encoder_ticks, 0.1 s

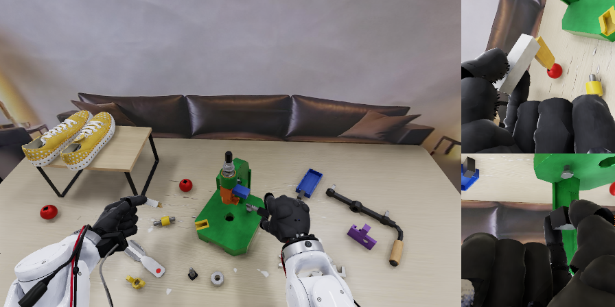R joints -110 -82 75 -109 -86 9 -5, 440 -97 136, 47 55 -69, -86 44 -25, 15, tips -37 -136 193, -18 -152 191, -42 -128 96, -29 -131 86, -8 -124 83. L joints 106 -94 -105 -113 -5 38 -14, 454 208 180, 72 -61 33, 50 14 -85, 14, tips -8 143 196, -7 158 181, -28 134 93, -16 135 89, 2 128 78. Camera 83 -17 686, 72 1 -69, 1 -100 -1
800,1112,2899,805,1069,2147,1997,15,-37,-136,193,-18,-152,191,-42,-128,96,-29,-131,86,-8,-124,83,3256,973,851,757,1995,2481,1894,14,-8,143,196,-7,158,181,-28,134,93,-16,135,89,2,128,78

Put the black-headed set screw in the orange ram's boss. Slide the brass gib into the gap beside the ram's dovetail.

800,1111,2898,803,1067,2148,1997,0,-37,-136,193,-18,-152,191,-42,-128,96,-29,-131,86,-8,-124,83,3209,962,884,726,2011,2602,1919,0,-9,143,196,-7,158,181,-28,134,93,-16,135,89,2,128,78
